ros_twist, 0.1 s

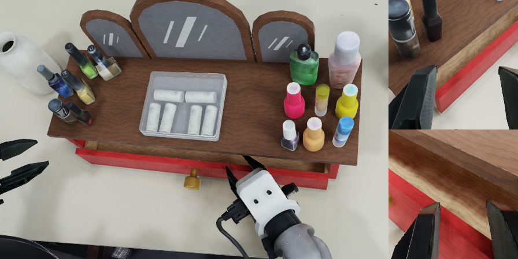R 271 -91 76, 78 59 -21, 61 -79 4, 25. L 255 189 170, 57 -67 -47, -76 -65 0, 37. Camera 95 -189 709, 34 25 -91, 9 -97 -23

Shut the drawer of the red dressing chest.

right_twist: {linear: {x: 0.027, y: -0.002, z: -0.001}, angular: {x: -0.01, y: 0.02, z: 0.01}}
right_gripper: {position: 0.024}
left_twist: {linear: {x: 0.000, y: 0.000, z: 0.000}, angular: {x: 0.00, y: 0.00, z: 0.00}}
left_gripper: {position: 0.038}
